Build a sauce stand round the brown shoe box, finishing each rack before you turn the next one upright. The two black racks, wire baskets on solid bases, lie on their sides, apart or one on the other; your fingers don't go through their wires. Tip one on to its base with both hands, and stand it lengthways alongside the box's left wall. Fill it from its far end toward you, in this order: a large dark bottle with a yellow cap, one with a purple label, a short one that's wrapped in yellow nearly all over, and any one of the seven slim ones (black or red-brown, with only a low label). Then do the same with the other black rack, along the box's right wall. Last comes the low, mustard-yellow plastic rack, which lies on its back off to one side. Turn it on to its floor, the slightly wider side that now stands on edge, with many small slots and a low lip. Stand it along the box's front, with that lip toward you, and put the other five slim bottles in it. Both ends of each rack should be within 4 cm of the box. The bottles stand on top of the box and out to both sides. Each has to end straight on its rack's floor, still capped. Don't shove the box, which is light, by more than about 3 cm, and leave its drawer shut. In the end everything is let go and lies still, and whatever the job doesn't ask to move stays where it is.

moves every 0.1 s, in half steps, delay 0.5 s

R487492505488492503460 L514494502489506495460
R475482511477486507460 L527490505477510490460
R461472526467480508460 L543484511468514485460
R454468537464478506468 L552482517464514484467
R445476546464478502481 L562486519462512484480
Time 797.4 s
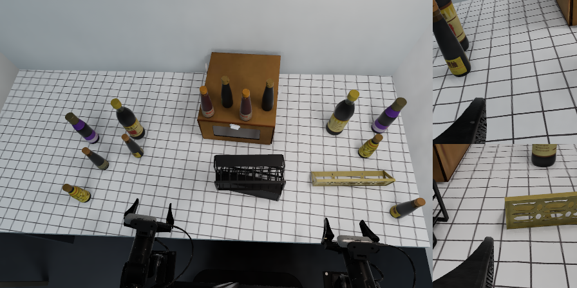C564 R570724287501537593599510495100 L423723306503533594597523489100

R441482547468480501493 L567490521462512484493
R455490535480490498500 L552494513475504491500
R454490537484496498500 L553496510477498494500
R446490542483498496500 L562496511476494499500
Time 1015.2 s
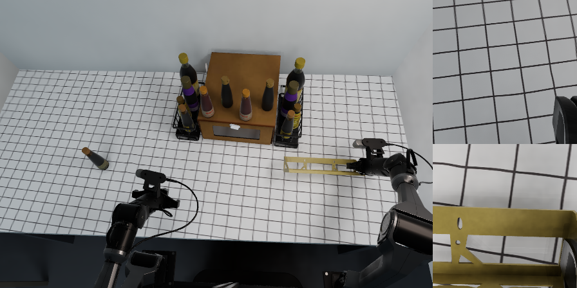C564 R595743339487591538599515498002 L435715313513585552596502473000

R417486517524506495499
R420486519524506495499
R420484523526506497499
R420482525528506497499
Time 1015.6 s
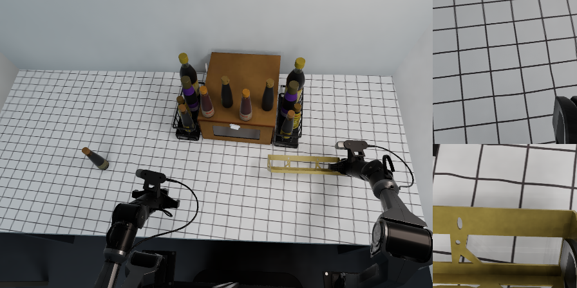C564 R581743341488587548599514500002 L435715313513585552596502473000

R422480526530508497499
R425480528530508497499
R425484530530508497499
R425488532530508497499
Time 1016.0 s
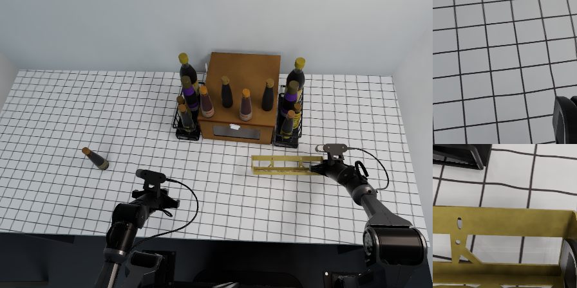C564 R567743343491582556599510501002 L435715313513585552596502473000

R425486534532508497499
R425482536534508498499
R424476540538510500499
R424476542540512500499
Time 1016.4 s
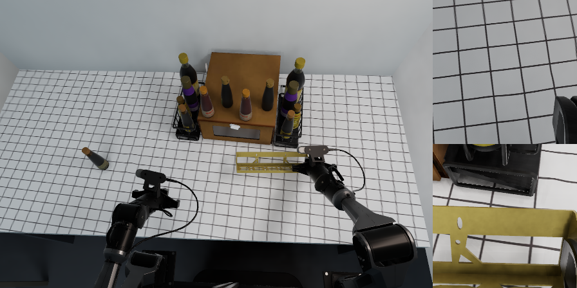C564 R553741346494573568600507501002 L435715313513585552596502473000

R430476540540512500499
R451480529532510501499
R460482524530510501499
R466486522530512501499
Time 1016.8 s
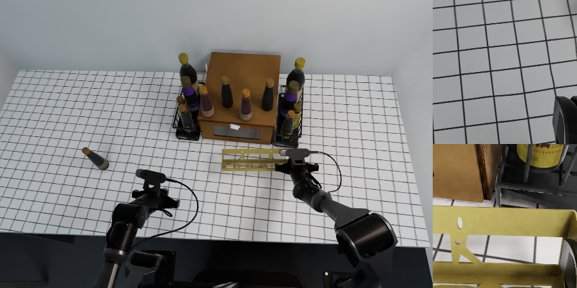C564 R540742350497562578600504500002 L435715313513585552596502473000

R466486522530512499499
R470486517526510499499
R479490514522510500499
R487494513520510502499
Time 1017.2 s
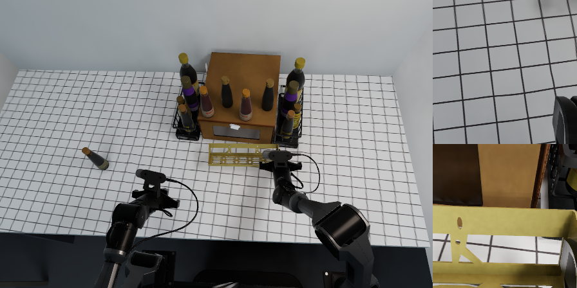C564 R529741355501548588600502497002 L435715313513585552596502473000

R491498511518510502499
R491498511518508500499
R491498509518508500499
R491498509516508500499
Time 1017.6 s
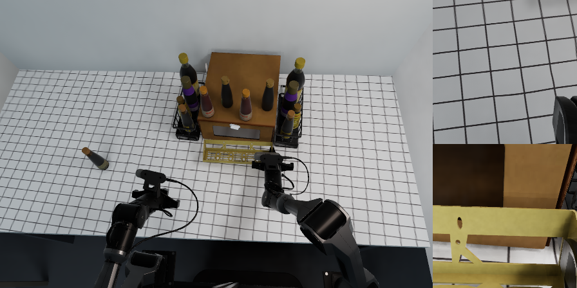C564 R523742357506536593600500493002 L435715313513585552596502473000

R493494507512506503499
R496488504510504503499
R498484504508502503499
R498484504506502503499
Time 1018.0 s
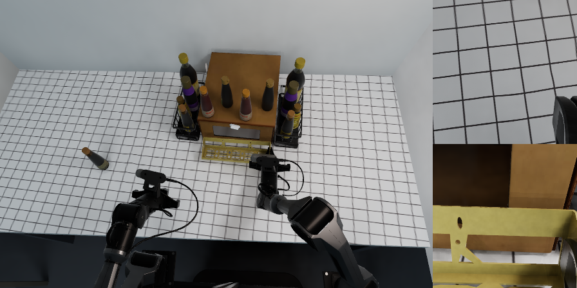C564 R522745358511529595599499489002 L435715313513585552596502473000

R496486504506502503499
R496486504506502503499
R498488502506502503499
R500492502
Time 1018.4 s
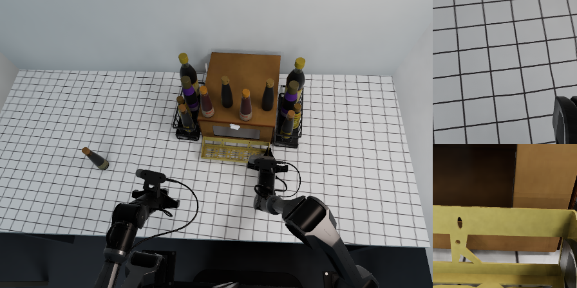C564 R521746359513526596599498487002 L435715313513585552596502473000

hold
hold
hold
hold
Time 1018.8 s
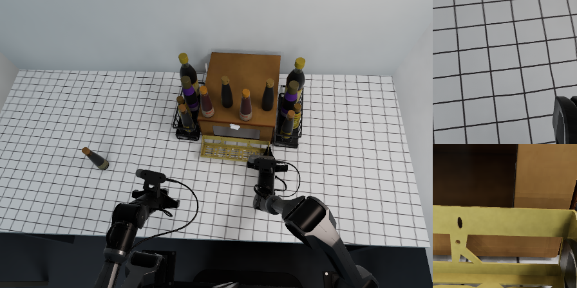C564 R521745359513524596599500487002 L435715313513585552596502473000

R500508504498500498499
R499516508
R499520510
R499516506
R501514506496498498499
R501512508
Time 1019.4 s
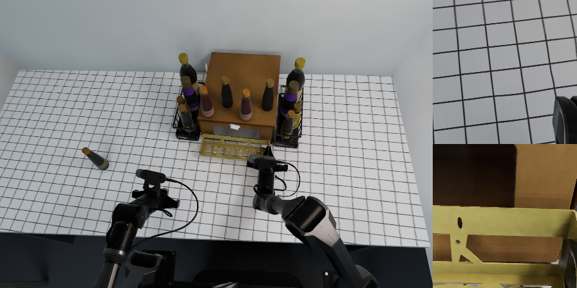C564 R521744360513523596599500486002 L435715313513585552596502473000

R501516510
R499520512
R499516508
R498512504
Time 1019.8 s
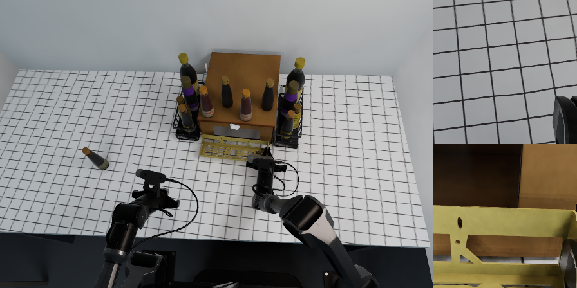C564 R520747360514523596599500486002 L435715313513585552596502473000

R498508502
R498506502
R500506502
R500508502
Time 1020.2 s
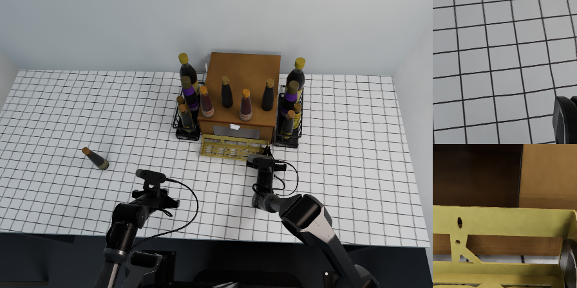C564 R521748361514523596599500486002 L435715313513585552596502473000

R500508502
R498506500
R500506500
R500506498
R500506498
R500506498
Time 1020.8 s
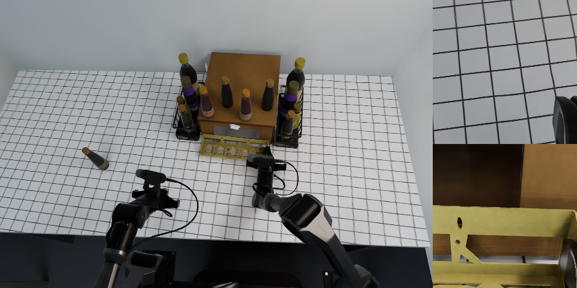C564 R521748362513523596599500486002 L435715313513585552596502473000

R500506498
R500506498
R500506498
R500506498
R500504498
hold
R500504500
hold
R500502500498500498529
R500502500498500498529
R500498500500500498520
R506486501506502497500
R506486501508502499500
R506486501506502499500
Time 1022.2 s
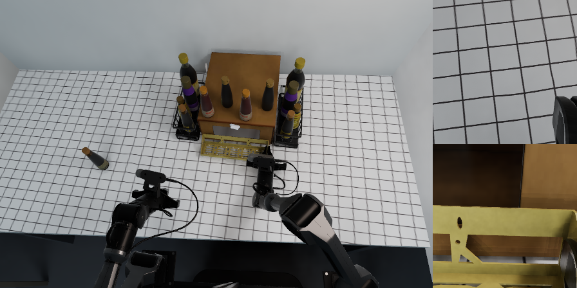C564 R520749362513524596599500487006 L435715313513585552596502473000

R504488502
R498478482
R496464460
R491448453
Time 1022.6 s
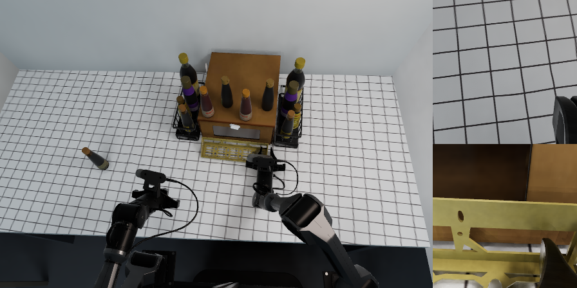C564 R520751362512527595599500488030 L435715313513585552596502473000

R485438453504496504500
R488424481507484505500
R493414507507472509500
R495406531509460513500
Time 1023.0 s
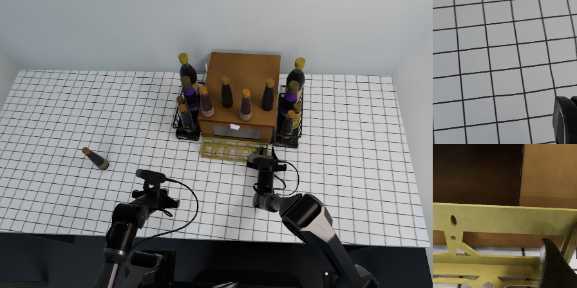C564 R521749361513526596599499487030 L435715313513585552596502473000

R497408543508454515500
R498414540505452512500
R500418534505452510500
R505420528503456506500
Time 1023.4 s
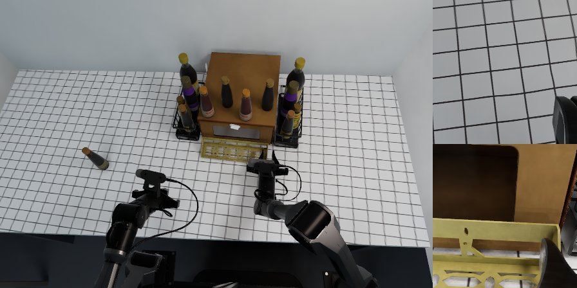C564 R520740355509524597600500491030 L435715313513585552596502473000

R509424523502458504500
R512424519502464502500
R514420519502466502500
R516414518504470500500
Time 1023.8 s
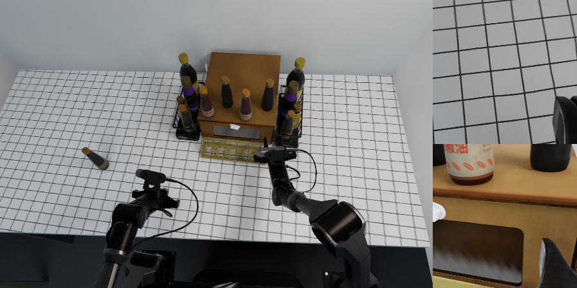C564 R522725362486519597599506513030 L435715313513585552596502473000

R520414518504472496500
R522414516501476494500
R524414516501480492500
R524416516501482490500
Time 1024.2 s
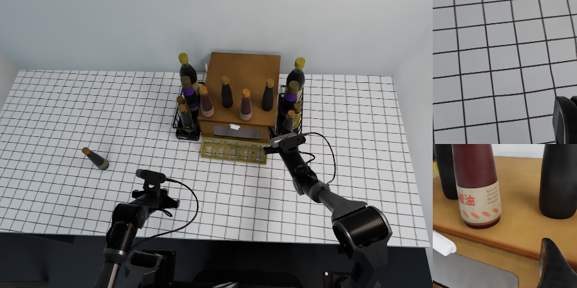C564 R525714366465517592594509534030 L435715313513585552596502473000

R524416518501484488500
R513428527499490488500
R502442538499494488500
R499464530499500492500
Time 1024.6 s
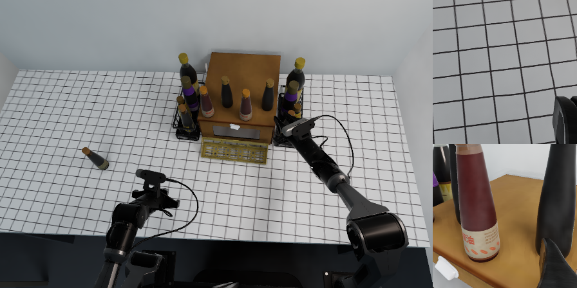C564 R529701370451515586587507548030 L435715313513585552596502473000

R502488520
R507502511
R507502509
R507498509
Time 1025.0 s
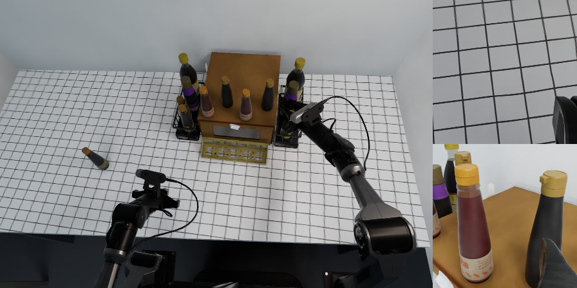C564 R532689373444517581582502557030 L435715313513585552596502473000

R507498507
R505498506
R502500504
hold
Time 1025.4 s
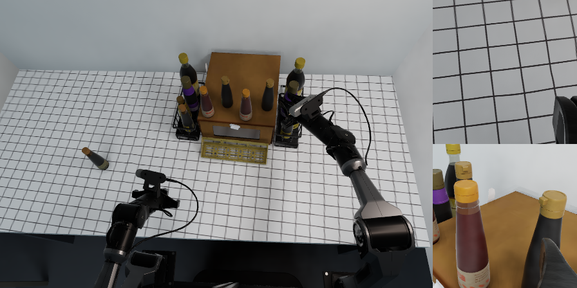C564 R531686375443519580581500558030 L435715313513585552596502473000

hold
hold
hold
R498500500500498500540
